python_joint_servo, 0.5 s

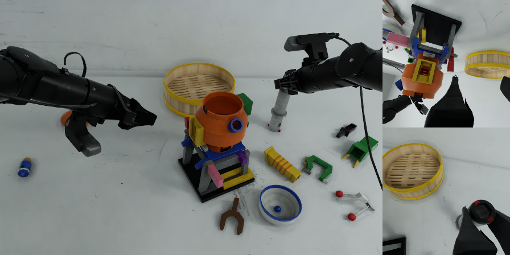R joints 3 119 -94 22 21 -27, 576 -223 151, 74 20 -64, 26 -97 0, 30. L joints -6 104 -76 -59 46 -105, 436 115 169, 42 -65 -64, 75 64 -16, 62. Camera 14 19 515, 74 -1 -67, 0 -100 1
right.servo_j([0.051, 2.072, -1.640, 0.392, 0.367, -0.476])
right.gripper.move(0.030)
left.servo_j([-0.098, 1.820, -1.322, -1.026, 0.800, -1.836])
left.gripper.move(0.062)

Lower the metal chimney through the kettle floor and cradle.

right.servo_j([0.049, 2.013, -1.722, 0.299, 0.500, -0.376])
right.gripper.move(0.018)
left.gripper.move(0.063)
